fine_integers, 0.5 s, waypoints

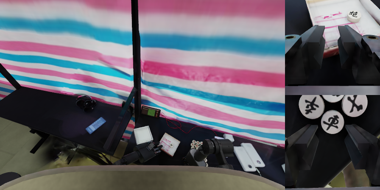R 337 -279 17, 1 0 -100, -93 -38 0, 33. L 472 -112 44, 50 -69 -53, -81 -59 0, 16. Base. Camera 116 0 883, 71 0 -70, 0 -100 0
33720,-27911,1742,26040,-17555,110,3313,47184,-11249,4427,21574,-11003,11901,1565,0,0,0

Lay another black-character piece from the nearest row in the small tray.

34168,-28793,1650,26082,-17544,174,3566,47068,-11014,4151,21664,-11016,11762,1581,0,0,0
